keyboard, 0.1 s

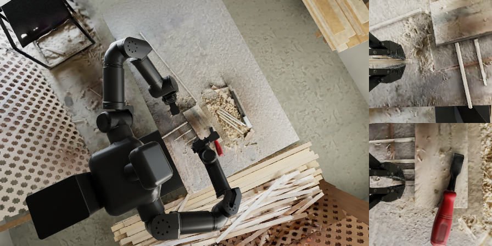R 87 1386 39, -1 100 0, 54 0 -84, 10. L -89 1345 327, 0 100 0, -93 0 -36, 12. Camera 1404, 0 99 14, 100 0 0

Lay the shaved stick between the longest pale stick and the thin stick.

R> x10 L> s2 x12
